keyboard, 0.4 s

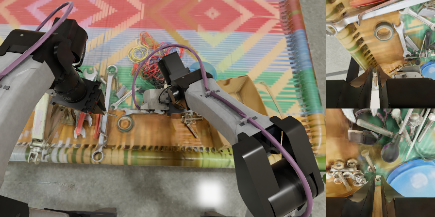R 83 678 262, -3 98 21, -9 -21 97, 9. L -164 549 193, 0 100 -2, 32 2 95, 8. Camera 703, 0 94 34, 100 0 0

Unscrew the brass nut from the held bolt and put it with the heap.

R> a1 f1 s1 x9 L> x8
